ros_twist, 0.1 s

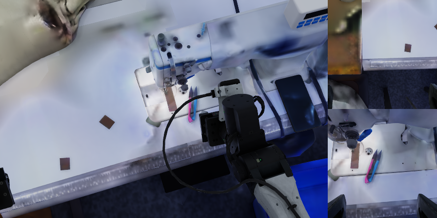R 330 -231 180, 71 -4 -71, -6 -100 0, 72. L 277 269 306, 49 -1 -87, -1 -100 1, 98. Camera 51 -17 1045, 35 -10 -93, -28 -96 0

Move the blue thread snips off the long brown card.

right_twist: {linear: {x: 0.120, y: 0.058, z: -0.229}, angular: {x: -0.15, y: -0.60, z: -0.34}}
right_gripper: {position: 0.056}
left_twist: {linear: {x: 0.000, y: 0.000, z: 0.000}, angular: {x: 0.00, y: 0.00, z: 0.00}}
left_gripper: {position: 0.098}
